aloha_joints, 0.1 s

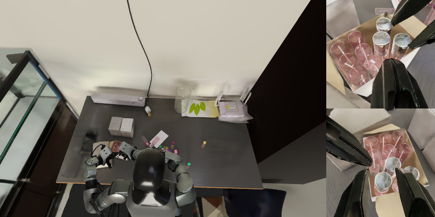R joints -77 2 57 8 62 49 -20, 235 209 112, 31 75 -58, 93 -38 1, 29. L joints 9 47 32 -9 -21 18 -70, 225 247 90, 58 -62 -52, -74 -67 -2, 0. Camera -114 -42 1103, 56 3 -83, 7 -100 1
[0.154, 0.815, 0.559, -0.160, -0.362, 0.310, -1.228, 0.00, -1.346, 0.032, 0.990, 0.140, 1.081, 0.847, -0.342, 0.35]

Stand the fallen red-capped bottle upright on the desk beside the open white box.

[0.163, 0.817, 0.553, -0.160, -0.359, 0.330, -1.225, 0.00, -1.352, 0.031, 0.977, 0.134, 1.092, 0.858, -0.352, 0.34]
